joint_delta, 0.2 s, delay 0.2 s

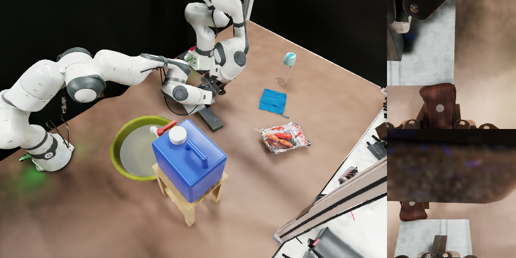R joints 65 55 6 -78 64 160 -65, 270 278 58, -14 67 -73, 94 -15 -32, 1. L joints -59 3 29 -156 -17 134 82, 236 359 48, -43 2 -90, -90 12 43, 28. Camera 842 -366 1004, -41 39 -82, 68 73 0

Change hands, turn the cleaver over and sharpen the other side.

R512474502456510526502499 L499449498451526530484472
